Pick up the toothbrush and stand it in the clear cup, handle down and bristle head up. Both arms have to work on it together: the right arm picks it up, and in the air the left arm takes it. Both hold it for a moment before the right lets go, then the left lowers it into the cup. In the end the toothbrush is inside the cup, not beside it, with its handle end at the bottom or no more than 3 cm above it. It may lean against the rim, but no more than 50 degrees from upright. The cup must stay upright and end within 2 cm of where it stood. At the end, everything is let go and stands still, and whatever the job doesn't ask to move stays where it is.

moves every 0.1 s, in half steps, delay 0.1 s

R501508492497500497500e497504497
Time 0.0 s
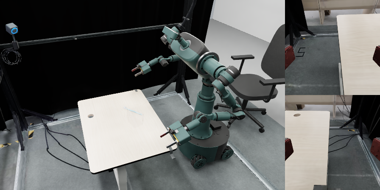C535 R479737684412538470467499594086e612715729 L531748481412537469467503595086e663730528

R497522471490502492500e485518488 L502506501
R497544437483502483500e471534475 L502506501
R498562404479502476500e456548463 L501504503
R502570374475504470500e441556451 L499504502
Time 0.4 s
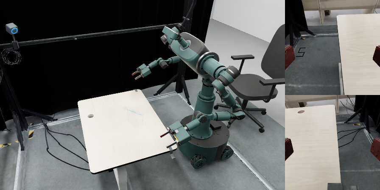C535 R480745674416544467468511594086e608719725 L531748481412537469467503595086e663730528

R508568352475504468500e429558443
R511558338480502467500e419556435
R514546335485502469500e411552428
R516530342490506475500e407542427
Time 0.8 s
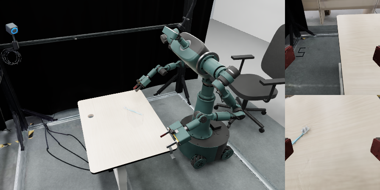C535 R483760642429558460476534591086e593730713 L531748481412537469467503595086e663730528

R514514359494508481500e405532426
R511500379500508487500e409522427
R505490402504510495500e414512431
R498482423504512501500e426504440
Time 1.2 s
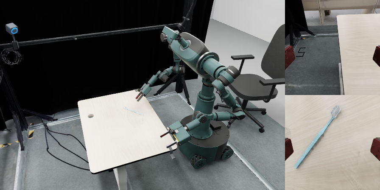C535 R488764613436567463487539591086e574736699 L531748481412537469467503595086e663730528

R494478445503512503500e439500451
R492478463502510505500e454498462
R490484481502506505500e472498477
R491492495e488498492
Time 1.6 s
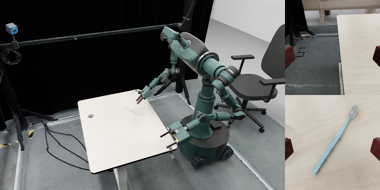C535 R488761603432567469493536593086e563737689 L531748481412537469467503595086e663730528

R494494500
R496496501
R496496501
R496494501
R496494501
R497498501
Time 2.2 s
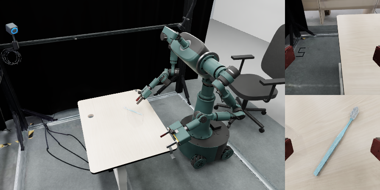C535 R487761602432567470493535593086e562737688 L531748481412537469467503595086e663730528

hold
hold
R497504490506504502460
R495510483511508504460
R495510479513510505467
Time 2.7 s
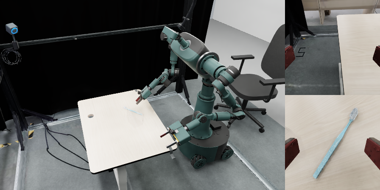C535 R487761601430567473495533594063e561736686 L531748481412537469467503595086e663730528

R496512482515510505486
R498512482516508503494
R497514484514508503500
R496516486513508505500e510482453
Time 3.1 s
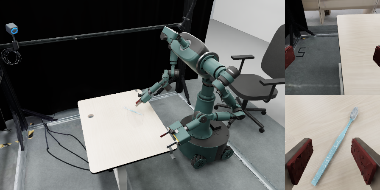C535 R486764598427567486501522598041e560733676 L531748481412537469467503595086e663730528

R496518486515508505500e513480452
R501520485514510503500
R500518487513508505500
R498510493509504503500
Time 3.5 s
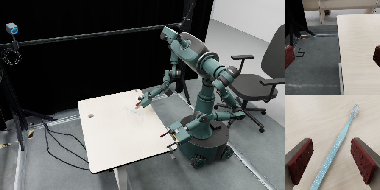C535 R485768595424565498507512599040e561729667 L531748481412537469467503595086e663730528

R499510496508504503500
R499514496508506503500e510484472
R501512496508506501500e513482471
R502512494506504500500
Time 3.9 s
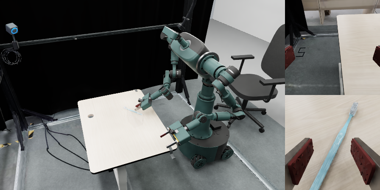C535 R485771594423563505511505599040e561727662 L531748481412537469467503595086e663730528

R500512494
R501512496502500501500
R501510498502502501500
R501510498
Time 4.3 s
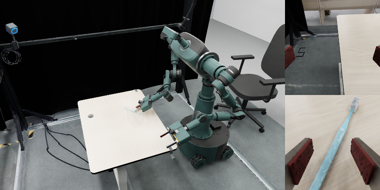C535 R485773594423563508513503599040e561725658 L531748481412537469467503595086e663730528

R501508498
R501508498e515496495
R501508498e515496495
R503510497
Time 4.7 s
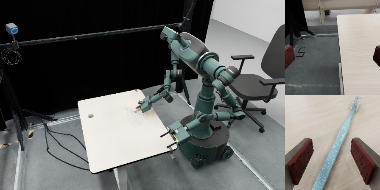C535 R485775593422562508513503599040e562724657 L531748481412537469467503595086e663730528

R501508498
R500506500
R500508500
R503510499
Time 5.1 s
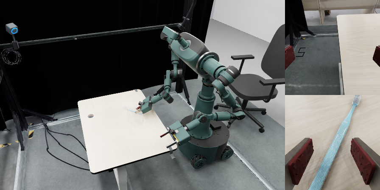C535 R486777593423563509513503599040e562724657 L531748481412537469467503595086e663730528

R503508499
R500508500
R500508500
R500504500e512496496
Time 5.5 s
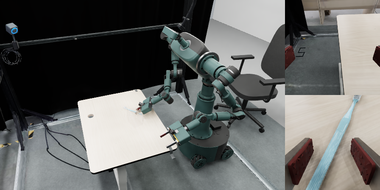C535 R486778593423563509513503599040e562723656 L531748481412537469467503595086e663730528

Re512498496
hold
hold
hold
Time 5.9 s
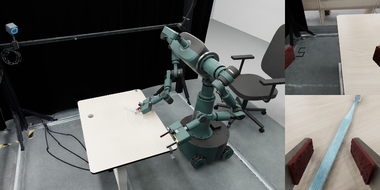C535 R486778593423563508513503599040e564723656 L531748481412537469467503595086e663730528

hold
hold
R500500500500500500491
R498502499500500500491
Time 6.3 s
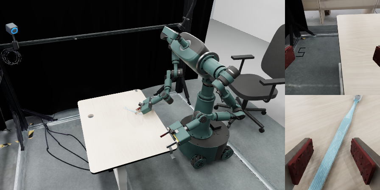C535 R486778593423563508513503599040e564723656 L531748481412537469467503595086e663730528

R498502499500500500482
R500500500500500500482
R500500500500500500484
R498502499500500500487
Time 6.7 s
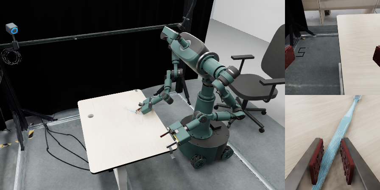C535 R486779593423563509513503599016e564723656 L531748481412537469467503595086e663730528

R498502499500500500489
R500500500500500500490
R500500500500500500495
R500500500500500500495
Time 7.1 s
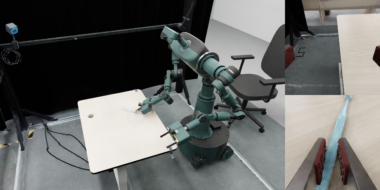C535 R486779593422563508513503599012e563723656 L531748481412537469467503595086e663730528

R500500500500500500494
R497502501
R496504501
R494506500
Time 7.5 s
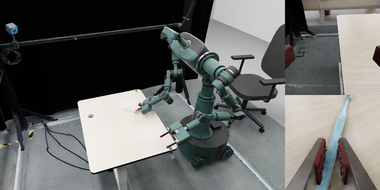C535 R485779592422563508513503599012e563723656 L531748481412537469467503595086e663730528

R500500500
R500500500
hold
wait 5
R504480499500496506488 L491484520504506501460
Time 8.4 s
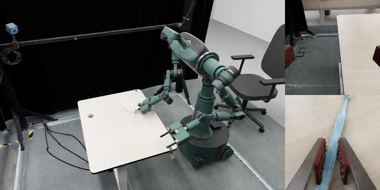C535 R485779592422562508513503599012e563723656 L531748481412537469467503595086e663730527

R508460501498490512490 L480470539506512500460
R504446499497486520490 L468456561508518501468
R499440502496484524490 L459446573510522501486
R497436501496482524490 L458440576513522500493
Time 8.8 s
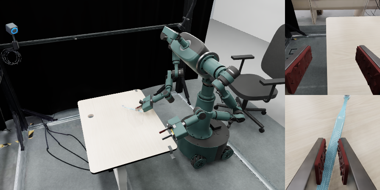C535 R485770592416554501505506600012e566726662 L526741491410538480477497597045e660732522

R499436502496484522490 L457440578513522500500
R499438502496484524490 L457440578512522502500
R497436501496482524490 L457440578510522501500
R497436501496482524490 L457440578510524501500
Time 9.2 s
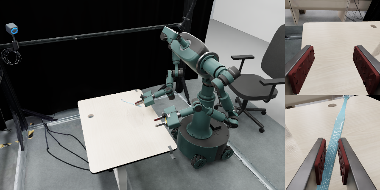C535 R485758592409541490493509599012e568731670 L518731505408539496491489599041e651736514

R498436499494482523490 L458438576512524502500
R497436501496482524490 L458440576512522502500
R497436501496484524490 L457438578512522502500
R499436502496484524490 L457438578512522502500
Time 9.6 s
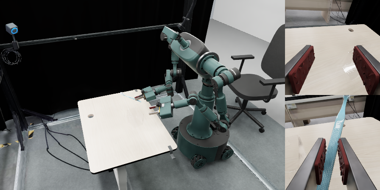C535 R484743592406522475477510597012e565735682 L509717524409538517510479597041e629740508

R500434500496482524490 L458438576512522502500
R498434499496482524490 L458438576512522502500
R497434501496484524490 L457436578512522502500
R497434501496484524490 L457436578512524502500
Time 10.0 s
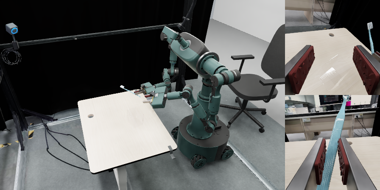C535 R484729592407505463463507593012e559737691 L500705540413535535525471592041e608738505

R498434499496482524490 L457436578512524502500e407470493
R500434500496482524490 L458438576512522502500
R499434502496484524490e475500536 L460436577511522504500
R499434502496484524490e475498534 L460436577512522502500
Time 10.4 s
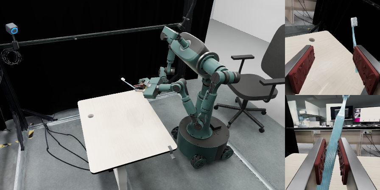C535 R484715592414487451450503587012e551737699 L492693557421531553541463583041e589732505

R499434502496482524490 L460438577512522502500
R498434499495482526490 L460436577512522502500
R497434501495484526490 L460438577512522502500e432458554
R499448502497488520490e483496519 L470448561510518501500e450468563
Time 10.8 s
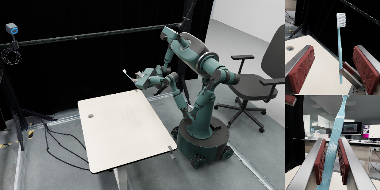C535 R483701592424471442440496580012e544736705 L483681573430525567554457572041e574724509

R500462500499490515490e502500513 L479460548509514499500
R503482499500494506490 L488480523504506501500
R502494501 L497494508e495496513
L500500500
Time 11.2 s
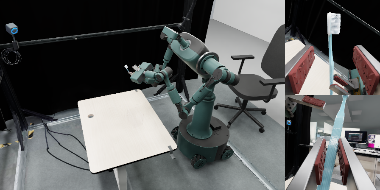C535 R483695592431464437436492576012e541736708 L479674581436521574560454566041e567719516

hold
hold
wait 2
L483510517e496496511
L452530553e491492531
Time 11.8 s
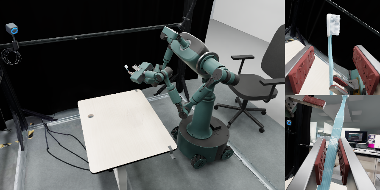C535 R483695592431464437436492576012e541736708 L478674582436521573560454566041e567719518

L447534560e491492537
L476516532e495494521
L495502507
hold
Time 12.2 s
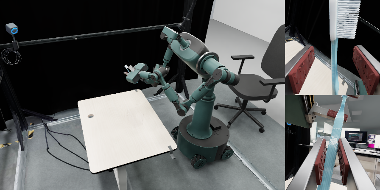C535 R483695592431464437436492576012e541736708 L471680590436522573560454566041e566718522

hold
hold
L500500500501500498460
L500500500501500498460
L500500500500500500474
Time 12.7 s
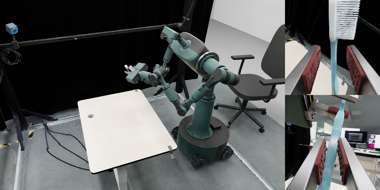C535 R483695592431464437436492576012e541736708 L471679590436522573560454566017e566718523

L500500500500500500492
hold
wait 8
R500500500500500500529
R500500500500500500529
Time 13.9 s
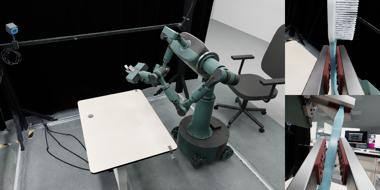C535 R483695592431464437435492576016e541736708 L471679590436521574559453566004e566718523

R500500500500500500519
hold
hold
hold
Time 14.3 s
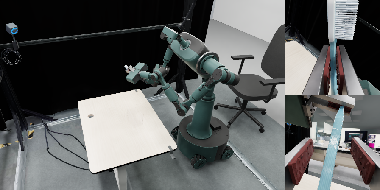C535 R483695592431464437435492576040e542736709 L471679590436521574559453566004e566718523

hold
R516486514
R534472531
R545464541
R548462545e560506528
R545464541e559504525
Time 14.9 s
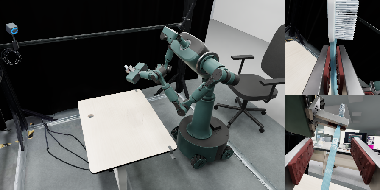C535 R491688598431464437435491576040e547736713 L471679590436521574559453566004e566718523

R540466537
R522482521
R507498505
hold
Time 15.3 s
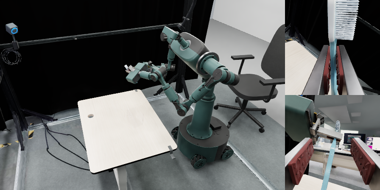C535 R497682605431464438436492576040e556737717 L471679590436521574559453566004e566718523

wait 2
L496508492499498502497e506506502
L488528474497488503497e525522507
L482556449496476505497e548540515
L485578429494468506497e572554523
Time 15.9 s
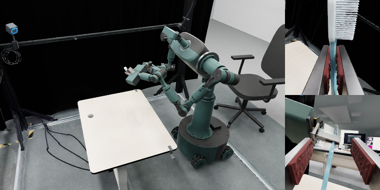C535 R497683604431464437436492576040e556737717 L469683586431521569556456570004e570721524

L492594414490462505497e587556531
L503598408485462505497e594552533
L516594408482464504497e596544534
L525582418482468502497e589534530
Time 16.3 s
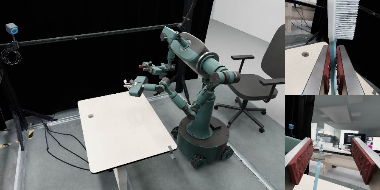C535 R497683604431464437436492576040e556737717 L468701568414522546537465586004e587732530

L527562435485474501497e572524523
L520538461489486500497e545512516
L509516486e519504507
L503504499
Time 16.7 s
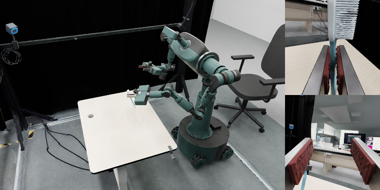C535 R497683604431464437436492576040e556737717 L472713557408525530524474594004e600736535

hold
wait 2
L495520496501494498497e509500516
L489570490498484493497e528498546
L493628491494476487497e550492575
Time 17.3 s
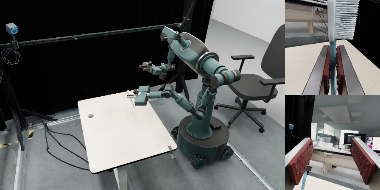C535 R497683604431464437436492576040e556737717 L471716556407525527520475595004e602736537

L506654506491476484497e558486588
L519642524490482486497e552480580
L521594524493490491497e536484555
L511538512498498495497e515492522
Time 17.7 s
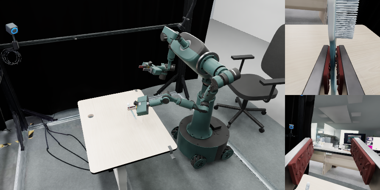C535 R497683604431464437436492576040e556737717 L473744558407536511504480598004e611734552

L501506503
hold
hold
hold
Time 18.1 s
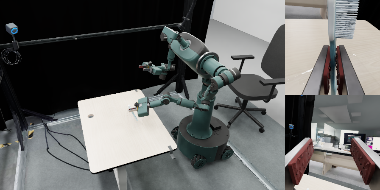C535 R497683604431464437436492576040e556737717 L474747558408537510503481598004e613733555

L500500500500500500540
L500500500500500500540
L500500500500500500528
L500500500500500500510
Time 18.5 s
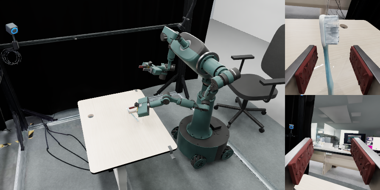C535 R497683604431464437436492576040e556737717 L474747559408537510503481598039e613733555

hold
hold
hold
L513476498
L525452496
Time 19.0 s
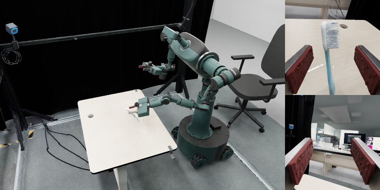C535 R497683604431464437436492576040e556737717 L474746558408537510503480598043e614733555

L533432497
L539426497
L536434496
L531444496
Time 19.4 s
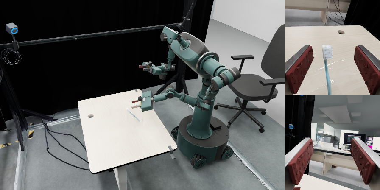C535 R497683604431464437436492576040e556737717 L481731557408537510503480598043e616733556

L517470500
L504492499
hold
hold
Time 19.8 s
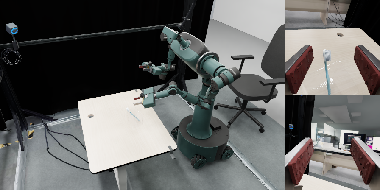C535 R497683604431464437436492576040e556737717 L484726557408537510503480598043e616732558

hold
hold
hold
hold
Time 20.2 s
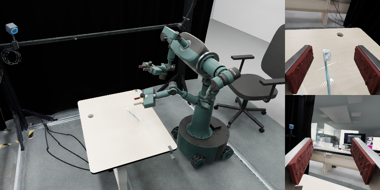C535 R497683604431464437436492576040e556737717 L484726557408537510503480598043e616732558

hold
hold
hold
hold
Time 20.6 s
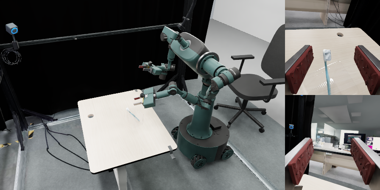C535 R497683604431464437436492576040e556737717 L484726557408537510503480598043e616732558

hold
hold
hold
hold
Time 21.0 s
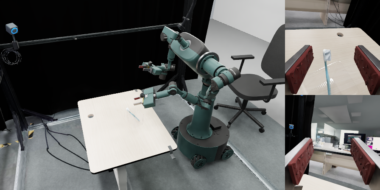C535 R497683604431464437436492576040e556737717 L484726557408537510503480598043e616732558

done
